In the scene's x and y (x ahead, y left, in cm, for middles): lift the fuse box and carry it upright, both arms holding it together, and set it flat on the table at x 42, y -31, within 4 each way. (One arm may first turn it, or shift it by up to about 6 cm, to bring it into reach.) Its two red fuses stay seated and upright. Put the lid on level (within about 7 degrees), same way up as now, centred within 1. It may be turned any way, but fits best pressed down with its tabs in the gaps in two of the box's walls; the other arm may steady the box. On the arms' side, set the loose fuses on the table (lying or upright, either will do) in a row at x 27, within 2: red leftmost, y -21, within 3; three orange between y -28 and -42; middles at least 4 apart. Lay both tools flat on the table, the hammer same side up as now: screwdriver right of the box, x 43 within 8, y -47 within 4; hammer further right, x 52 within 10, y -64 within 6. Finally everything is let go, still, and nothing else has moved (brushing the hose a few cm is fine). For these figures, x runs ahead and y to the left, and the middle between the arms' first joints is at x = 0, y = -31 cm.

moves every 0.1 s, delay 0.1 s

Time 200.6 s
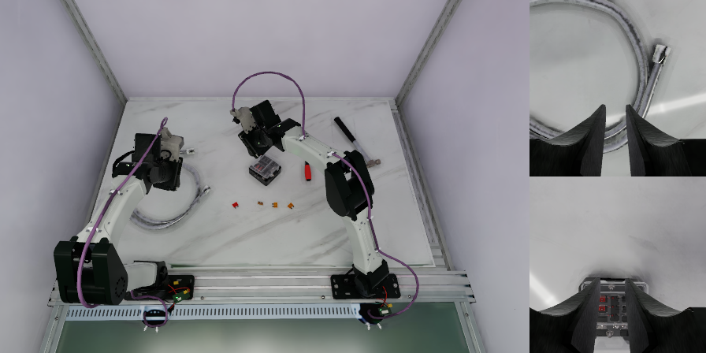C559 R494716404451576542565500576026 L434709369516583554597498474022

R519476491508502506500
R519475492508502506500
R520473494509502507500
R515480499508502506500
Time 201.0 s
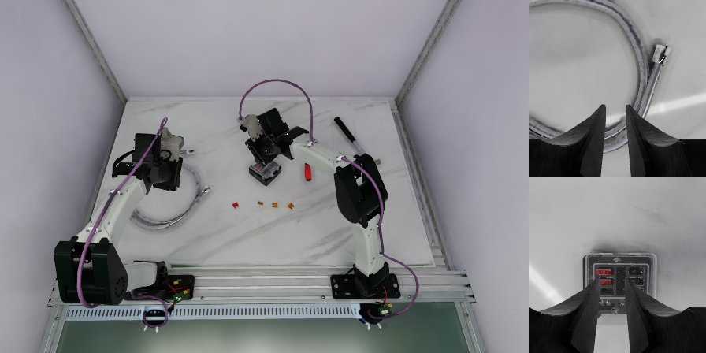C559 R500718397452577541566500576026 L434709369516583554597498474022

R509487503506501505500
R503493506505500504500
R501496506504500504500
R501499505503500503500
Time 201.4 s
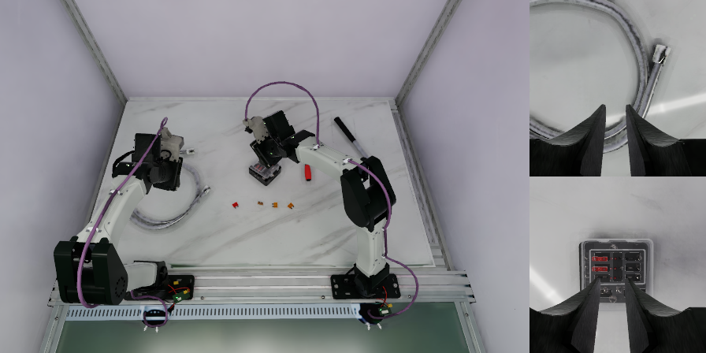C559 R503717396452577543567500575026 L434709369516583554597498474022

R501502505502500503500
R501503506502500502500
R501506506
R501508506
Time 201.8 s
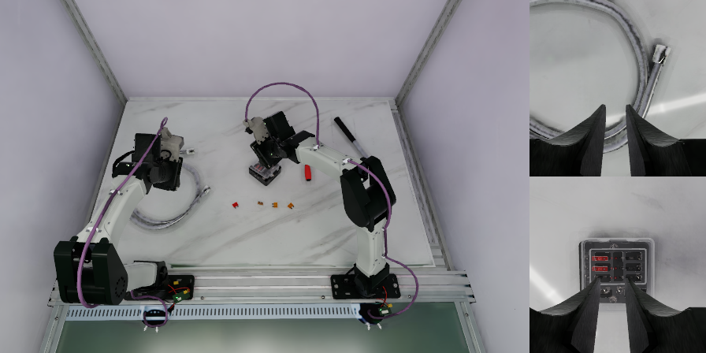C559 R503718395452577542566500575026 L434709369516583554597498474022

R501507506501500502500
R502506505
R502503505
R501501505
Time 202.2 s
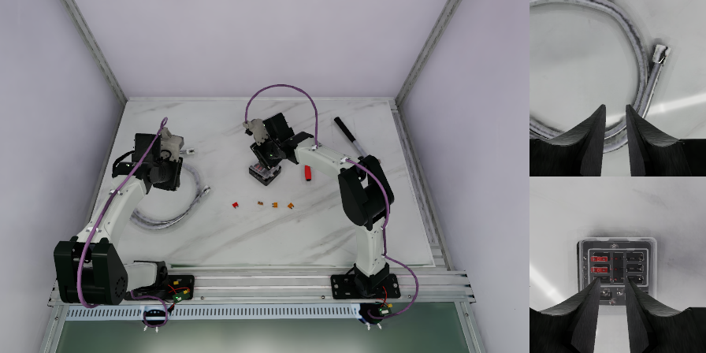C559 R503720395452578541566501575026 L434709369516583554597498474022

R501500505502500502500
R501500505502500502500
R501500505502500502500
R501500505502500502500
R501500505502500502500
R501500505502500502500
R500500503
hold
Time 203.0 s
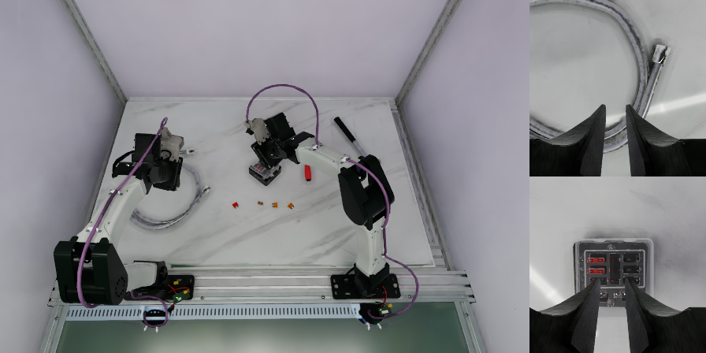C559 R504721396452577542567501574026 L434709369516583554597498474022

hold
R499498500
hold
hold
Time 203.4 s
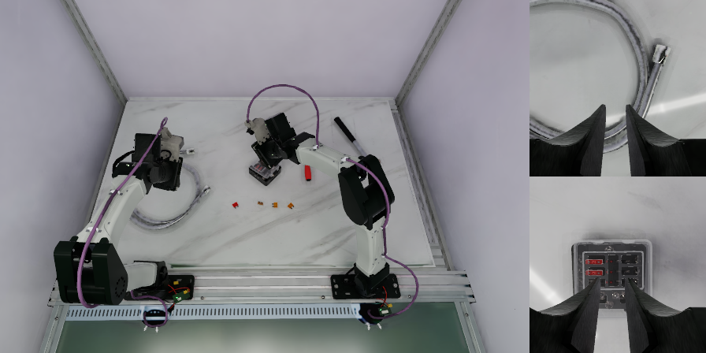C559 R504721397451576543567501574026 L434709369516583554597498474022

hold
R500502498
R501504497499500499500
R501507495497500498500
R501508494497499497500
R501510491495499496500
R502512489494499496500
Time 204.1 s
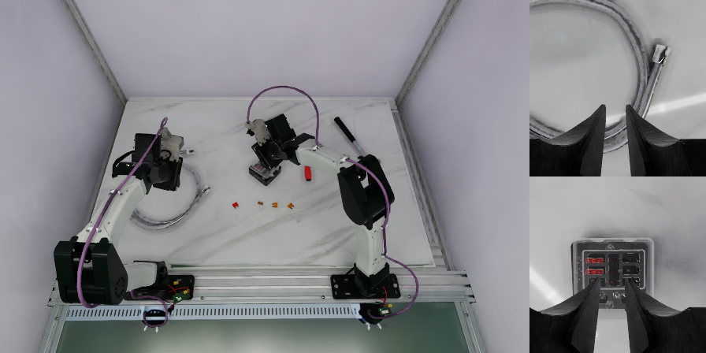C559 R504722396452577542567501574026 L434709369516583554597498474022

R503510489495499496500
R503510488494499496500
R504511485493499495500
R504512483493498495500
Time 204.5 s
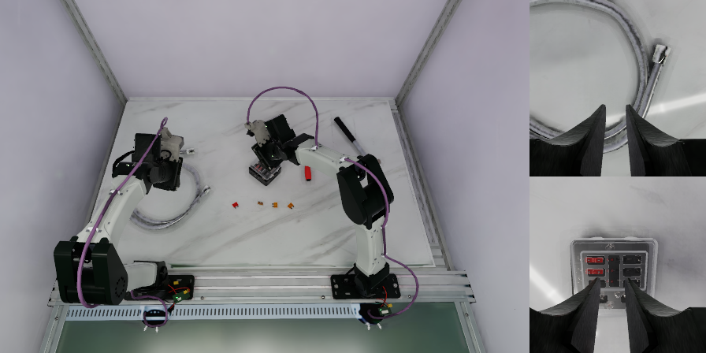C559 R504723396452577541567502574026 L434709369516583554597498474022

R504513481492498494500
R504514478491498494500
R504514479491498494500
R504513479491498494500
R505513479492498494500
R505514479491498494500
R505513479491498494500
R505513479491498494500
R505514479491498494500
R505513479491498494500
R505513479492498494500
R505513479492498494500
R505513479491498494500
R505514479491498494500
R505513479491498494500
R505513479491498494500
R505513479492498494500
R505513479491498494500
R505514479491498494500
R505513479491498494500
R505513480492498494500
R505513479492498494500
R505513479491498494500
R505514479491498494500
R505513479491498494500
R505513479492498494500
R505513479492498494500
R504511480492498494500
R503509480493498495500
R502507480493498495500
R501505481494498495500
R501505481494498495500
R502505481494498495500
R502505481494498495500
R502505481494498495500
R502505482494498495500
R502505482494498495500
R503505482494498496500
R504505483494499496500
R504505483493499496500
